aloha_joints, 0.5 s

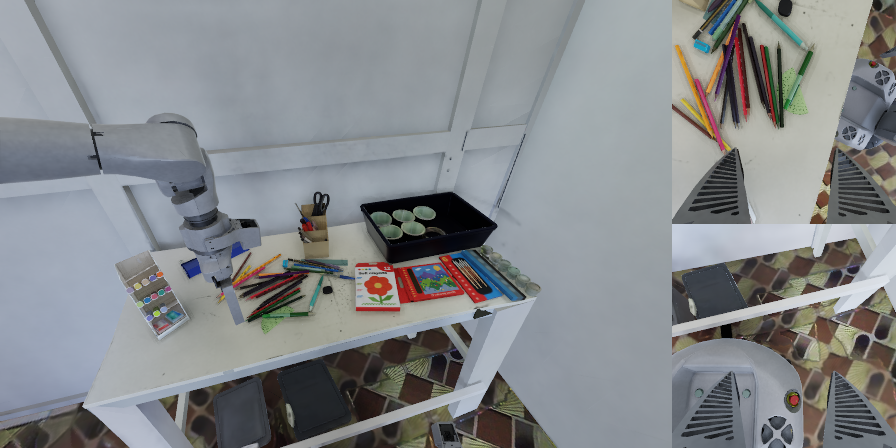R joints -82 1 -1 -102 0 -54 0, 242 -214 -280, 26 2 -96, 1 -100 -2, 119. L joints -51 58 111 -111 -53 74 -37, 477 270 117, 0 0 -100, -88 -47 0, 119. Base. Camera 55 23 646, 81 0 -59, -1 -100 -1
[-0.886, 1.014, 1.931, -1.938, -0.919, 1.285, -0.649, 0.99, -1.432, 0.010, -0.016, -1.779, 0.001, -0.950, 0.000, 0.99, 0.000, 0.000, 0.000]

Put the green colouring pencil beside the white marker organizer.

[-0.885, 1.014, 1.930, -1.938, -0.919, 1.285, -0.648, 0.99, -1.432, 0.010, -0.016, -1.779, 0.002, -0.950, 0.000, 0.99, 0.019, -0.001, -0.008]
